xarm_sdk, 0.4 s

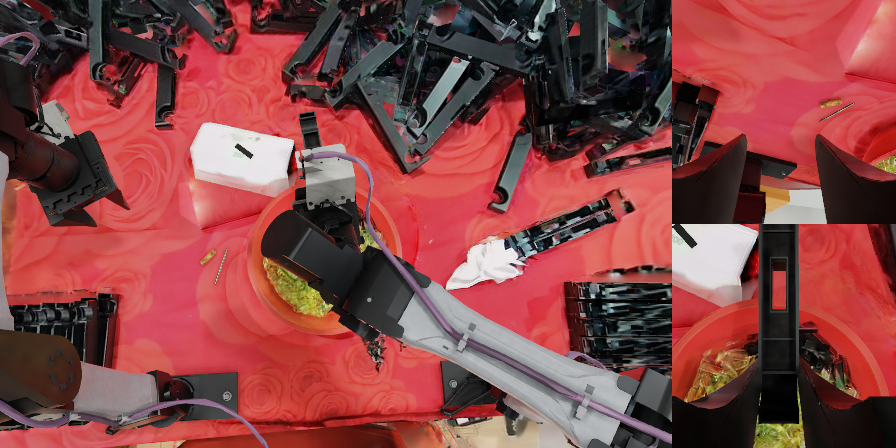R 288 10 150, 77 12 -62, 14 -99 -2, 26. L 302 340 150, 0 0 -100, 44 -90 0, 51. Camera 148 1 784, 18 -1 -98, -5 -100 0
right.set_servo_cartesian([287.7, 9.7, 149.8, -178.4, -51.3, 6.5])
right.set_gripper_position(257)
left.set_servo_cartesian([302.3, 339.8, 149.9, -179.9, 0.1, 26.2])
left.set_gripper_position(500)

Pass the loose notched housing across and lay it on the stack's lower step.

right.set_servo_cartesian([260.8, 53.6, 151.6, -180.5, -50.6, 28.8])
right.set_gripper_position(0)
left.set_servo_cartesian([317.6, 285.5, 173.9, -182.0, -1.6, 36.7])
left.set_gripper_position(512)
